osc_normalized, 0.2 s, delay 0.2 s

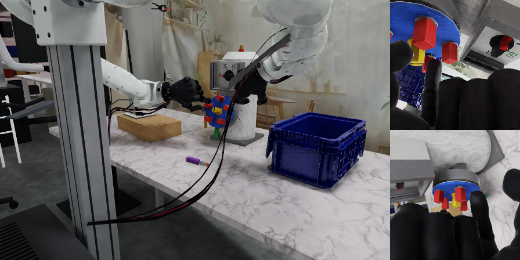R 481 -203 207, 57 4 -82, 5 -100 -1, 28, tips -17 -138 197, -5 -168 191, -30 -138 94, -13 -136 83, 2 -128 80. L 477 5 170, 70 -28 -66, 25 -77 59, 26, tips -33 150 185, -22 173 181, -29 139 86, -18 136 76, 1 130 70. Camera -291 -662 371, 70 65 -29, 68 -73 0

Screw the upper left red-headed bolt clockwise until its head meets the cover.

[0.000, 0.000, 0.000, 0.000, 0.000, 0.000, 0.34, 0.000, 0.000, 0.000, 0.000, 0.000, 0.000, 0.000, 0.000, 0.000, 0.000, 0.000, 0.000, 0.000, 0.000, 0.000, 0.068, 0.012, -0.026, 0.012, 0.000, -0.001, 0.38, 0.000, 0.000, 0.000, 0.000, 0.000, 0.000, 0.000, 0.000, 0.000, 0.000, 0.000, 0.000, 0.000, 0.000, 0.000]
